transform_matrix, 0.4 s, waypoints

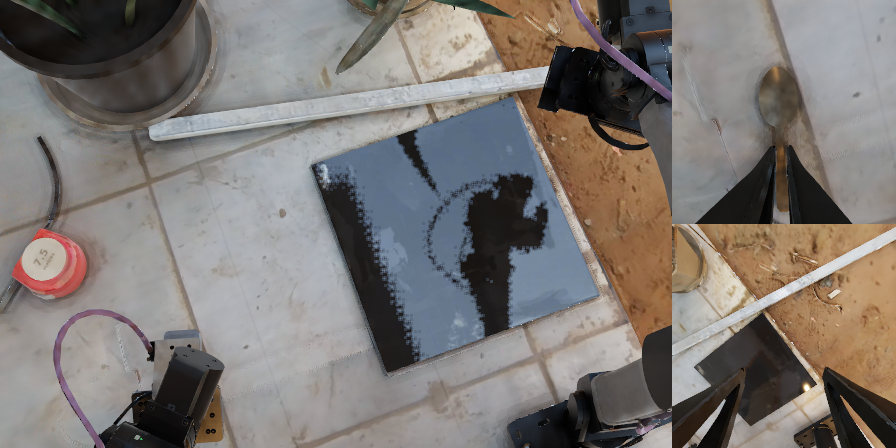R 335 -407 219, 23 -15 -96, -61 -79 -2, 78. L 207 150 16, 33 -8 -94, -29 -96 -1, 11. Camera 94 -8 1103, 23 -9 -97, -35 -94 0
right matrix: 0.762 -0.607 0.227 0.335 -0.588 -0.795 -0.152 -0.407 0.273 -0.018 -0.962 0.219; gripper: 0.078
left matrix: 0.901 -0.286 0.326 0.207 -0.274 -0.958 -0.084 0.150 0.336 -0.014 -0.942 0.016; gripper: 0.011

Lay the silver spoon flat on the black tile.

right matrix: 0.382 -0.921 0.080 0.372 -0.897 -0.390 -0.208 -0.453 0.223 0.007 -0.975 0.178; gripper: 0.073
left matrix: 0.844 -0.433 0.316 0.220 -0.408 -0.901 -0.145 0.084 0.347 -0.007 -0.938 0.077; gripper: 0.000
